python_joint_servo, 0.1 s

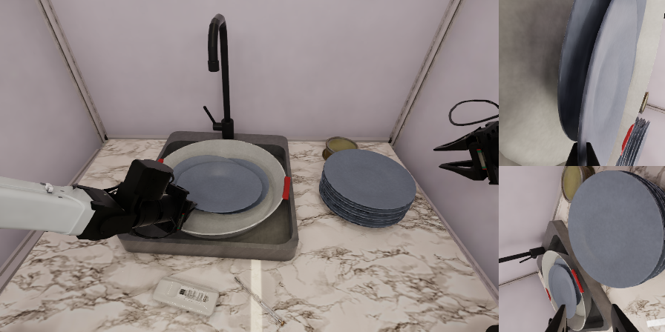R joints -19 73 68 -47 -37 47, 334 -412 250, 66 40 -64, -50 -40 -77, 37. L joints -41 95 44 10 -7 -96, 339 140 81, 66 -40 -64, 54 -33 77, 6. Camera -79 1 563, 77 -1 -64, 0 -100 2
right.servo_j([-0.331, 1.275, 1.185, -0.828, -0.637, 0.826])
right.gripper.move(0.037)
left.servo_j([-0.714, 1.651, 0.772, 0.171, -0.116, -1.673])
left.gripper.move(0.006)

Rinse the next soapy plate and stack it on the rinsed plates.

right.servo_j([-0.045, 1.290, 1.203, -0.683, -0.637, 1.078])
right.gripper.move(0.038)
left.servo_j([-0.711, 1.556, 0.728, 0.226, -0.123, -1.654])
left.gripper.move(0.000)
